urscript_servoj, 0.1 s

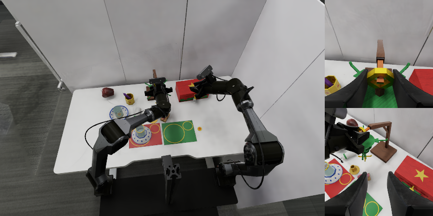R joints 3 78 -69 47 51 -61, 353 -169 329, 57 59 -58, 72 -70 0, 29. L joints -54 116 -88 83 52 -104, 452 7 244, 93 8 -36, 9 -100 2, 34. Camera -181 10 975, 55 -2 -84, -7 -100 -1
servoj([0.0609, 1.3550, -1.1980, 0.8123, 0.8909, -1.0604]) # right
rq_move(180) # right
servoj([-0.9454, 2.0325, -1.5384, 1.4439, 0.9062, -1.8083]) # left
rq_move(168) # left

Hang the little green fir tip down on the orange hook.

rq_move(178) # right
servoj([-0.9218, 2.0543, -1.5658, 1.4474, 0.8728, -1.7950]) # left
rq_move(255) # left
